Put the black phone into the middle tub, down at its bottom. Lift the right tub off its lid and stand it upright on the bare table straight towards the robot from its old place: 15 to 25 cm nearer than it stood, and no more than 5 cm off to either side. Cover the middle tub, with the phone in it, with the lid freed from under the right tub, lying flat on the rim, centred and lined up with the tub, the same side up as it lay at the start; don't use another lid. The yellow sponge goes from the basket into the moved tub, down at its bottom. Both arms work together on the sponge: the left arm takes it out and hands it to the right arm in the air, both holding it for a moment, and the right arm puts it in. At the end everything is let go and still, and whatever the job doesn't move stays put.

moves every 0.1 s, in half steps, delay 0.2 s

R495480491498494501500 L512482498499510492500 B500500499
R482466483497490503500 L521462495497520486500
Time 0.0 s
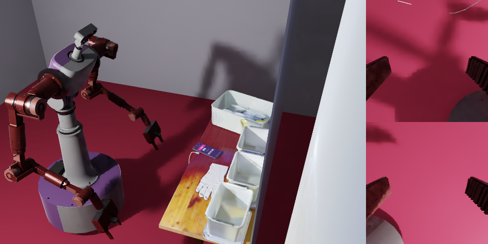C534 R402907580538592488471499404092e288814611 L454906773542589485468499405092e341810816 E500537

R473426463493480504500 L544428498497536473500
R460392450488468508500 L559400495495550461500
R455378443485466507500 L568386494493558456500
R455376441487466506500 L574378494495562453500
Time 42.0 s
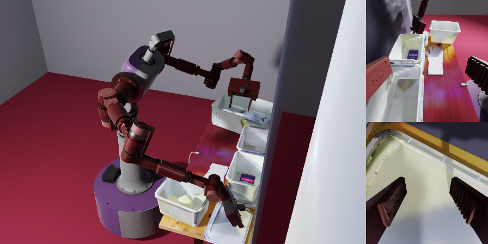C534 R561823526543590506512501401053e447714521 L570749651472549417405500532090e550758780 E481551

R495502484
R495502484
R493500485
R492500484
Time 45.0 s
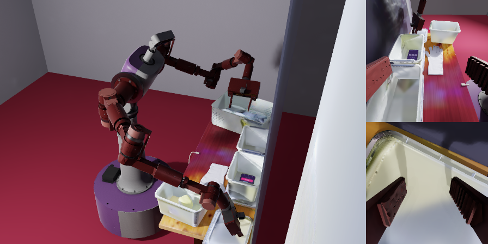C534 R559822514542591505509501400053e444716520 L570749651472549417405500532090e550758780 E481551

R496508498
R488504493
R482504490498498501500
R476502485
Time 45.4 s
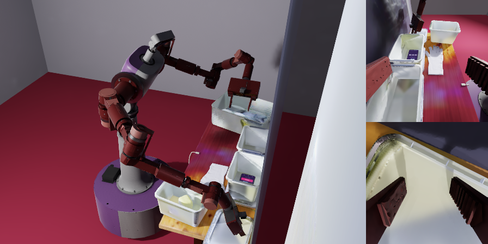C534 R561823515543590505509501400053e446717521 L570749651472549417405500532090e550758780 E481551

R472502482500496500500
R473502484
R480502487
R486502493499498503500
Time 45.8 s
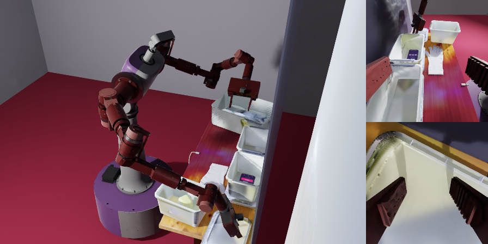C534 R557823512543590505511501401053e442717519 L570749652472549417405500531090e550758780 E481551

R492502495
R496502498
R496502500
hold
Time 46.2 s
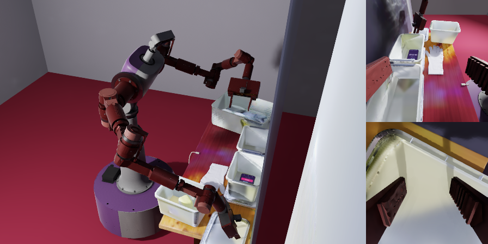C534 R555823511542590506512501401053e440716519 L570749652473549417405500531090e550758781 E481551

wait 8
R497490499
R497480499
R492458495502502496500
R487438491503506493500
R459436474512524485500
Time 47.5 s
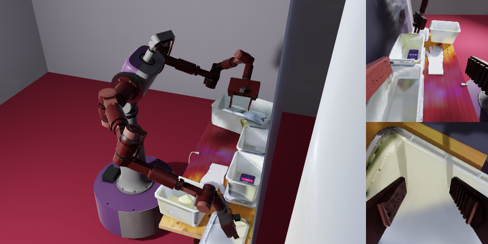C534 R553821511542591506513501401053e438715518 L571749652473549417405500531090e550758781 E481551

R432440458520538475500
R407444441524550468500
R393448433528558463500
R390450432530558462500
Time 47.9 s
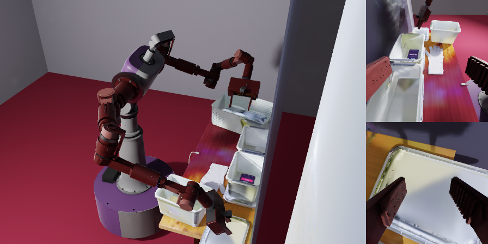C534 R543808505555583505492512401053e418712515 L571749652473549417405500531090e549758781 E482551

R392450436528558463500
R392452436530558462500
R392452436530558462500
R420480461531546463500
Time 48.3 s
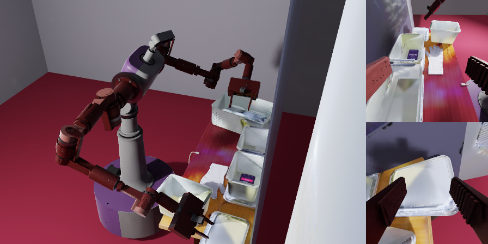C534 R521796491577564493459541419053e382714519 L571749652473549417405500531090e550758780 E482551

R461504487520522475500
R467514490530526469500
R482548512544526450500
R501582535554524439500e454818635
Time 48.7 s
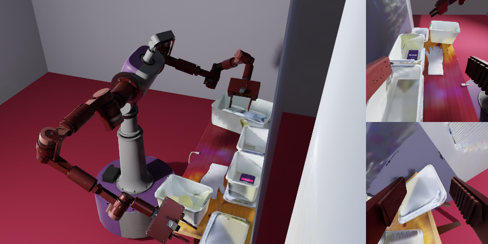C534 R505794485586547480451566443053e361726529 L570749651472549417405500532090e550758780 E482551

R519594552557520433500e510842686
R518594550551516439500
R511582543542514451500
R509576544534512461500e587626649
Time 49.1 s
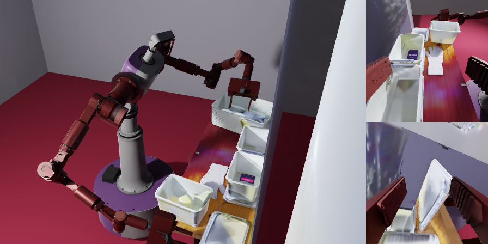C534 R503811491596517477479595479053e356778556 L570749651472549417405500532090e550758780 E482551

R509550532517508479500e564576602
R509528521506502494500
R503508508
Re507506510
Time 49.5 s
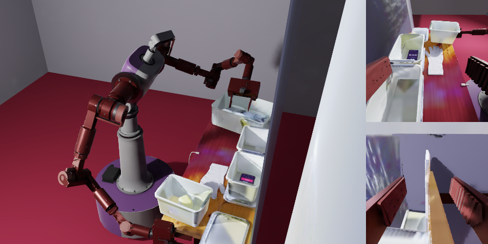C534 R505824499596500472500600499053e370803582 L570749651472549417405500532090e550758780 E482551

Re505504508
hold
hold
hold
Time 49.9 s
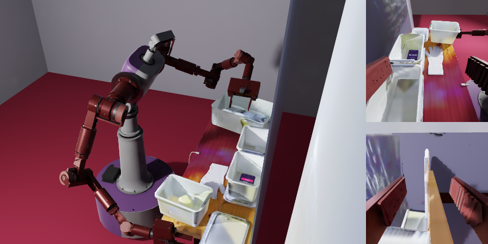C534 R506825499596499472501600500053e371805584 L570749651472549417405500532090e550758780 E482551

R507500500
R513498499
R524496494500502500500
R533496493e529512500
R532496494
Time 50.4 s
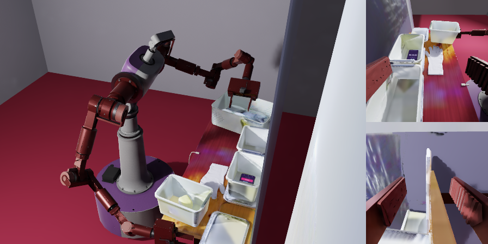C534 R508824499596499472501600500053e373805583 L570749651472549417405500532090e550758780 E482551

R527498494
R518500495
R511500495
R505500497500502500460
